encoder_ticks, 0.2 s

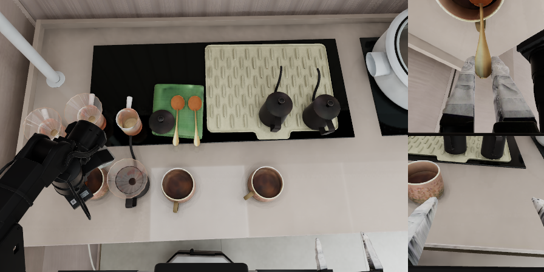R joints 0 2 -2 2 4 -3, 130 -322 136, 98 7 -17, 7 -100 4, 101. L joints -20 102 -88 80 15 28, 243 295 141, -8 29 -95, -76 -64 -13, 17. Camera 154 -1 853, 30 -1 -95, 0 -100 1
2046,2069,2027,2074,2092,2019,101,1826,3204,1045,2958,2221,2369,17

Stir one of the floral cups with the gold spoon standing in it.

2046,2069,2027,2074,2092,2019,101,1815,3244,987,2982,2217,2364,0
